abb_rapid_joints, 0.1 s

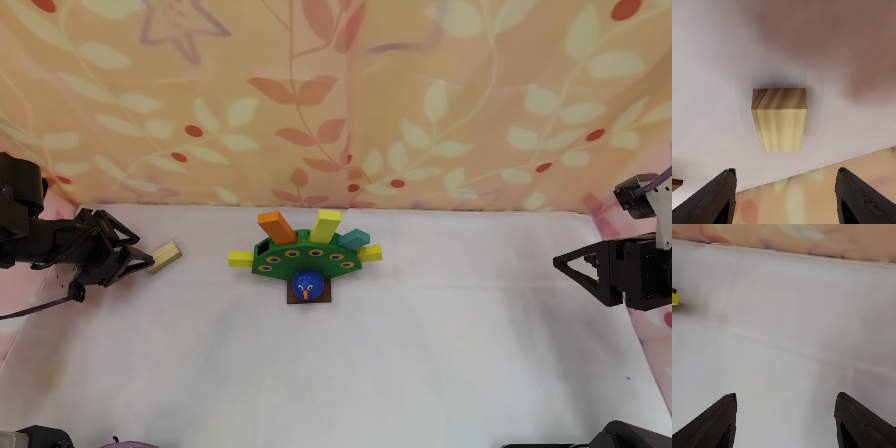R joints -19 55 46 -56 -30 -22, 227 -299 191, 50 36 -79, 25 -93 -26, 49. L joints 17 96 48 -28 27 -116, 316 329 56, 34 -37 -86, 76 65 1, 50. Camera 53 3 574, 52 -1 -86, -1 -100 0
T_ROB_R: MoveAbsJ [-18.5,55.2,46.2,-56.4,-29.9,-22.4], vmax, fine, tool0;
T_ROB_R: g_MoveTo 49.4;
T_ROB_L: MoveAbsJ [17.4,95.7,47.8,-28.5,27.3,-116.4], vmax, fine, tool0;
T_ROB_L: g_MoveTo 50.0;

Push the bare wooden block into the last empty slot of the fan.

T_ROB_R: MoveAbsJ [-18.9,55.8,46.5,-56.7,-29.6,-23.0], vmax, fine, tool0;
T_ROB_R: g_MoveTo 50.0;
T_ROB_L: g_MoveTo 49.8;
